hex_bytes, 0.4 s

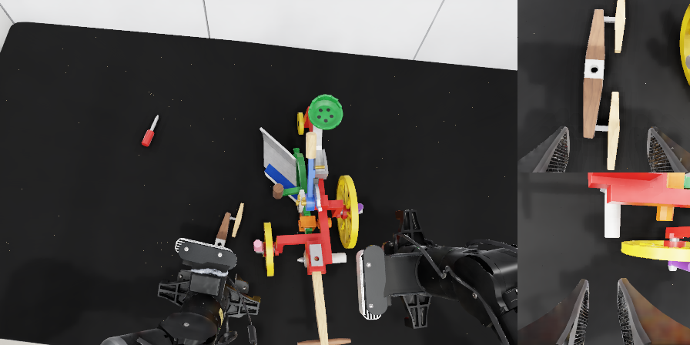R 171 676 125, -28 93 24, -6 -27 96, 19. L -65 767 120, 8 86 50, 98 1 -18, 54. Camera 800, 0 93 36, 100 0 0

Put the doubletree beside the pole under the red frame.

800800800800800800D0B7F2802895800800800768
